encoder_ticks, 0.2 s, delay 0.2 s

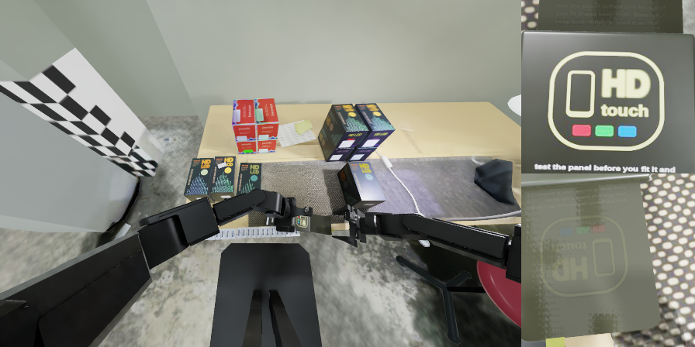R joints -16 63 73 -90 -22 23 -5, 329 -267 26, 17 65 -75, 97 -25 0, 89. L joints 25 -11 -70 80 19 -36 -43, 354 -102 21, -8 -54 -84, -99 16 -1, 80. Torso joints 13. Base. Camera 217 26 627, 50 1 -87, 1 -100 0
1867,2761,2876,1029,1803,2312,1987,89,2327,1918,1248,2954,2262,1641,1557,80,13,0,0,2048

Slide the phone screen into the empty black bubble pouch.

1870,2771,2876,1026,1803,2310,1996,58,2330,1914,1256,2974,2276,1642,1541,65,13,0,0,2048
